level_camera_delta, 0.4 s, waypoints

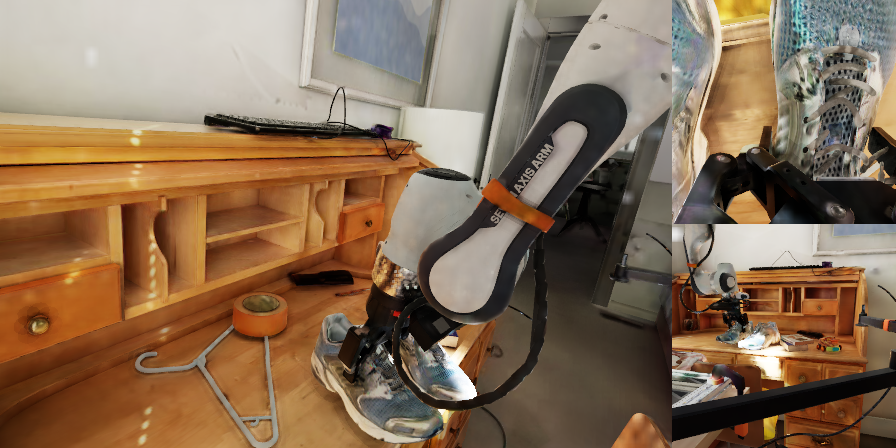R 89 383 549, -15 98 14, -71 -1 -71, 79. Camera 456, 3 26 97, 99 -10 0

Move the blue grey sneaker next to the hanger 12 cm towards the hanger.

R471489448500489499461
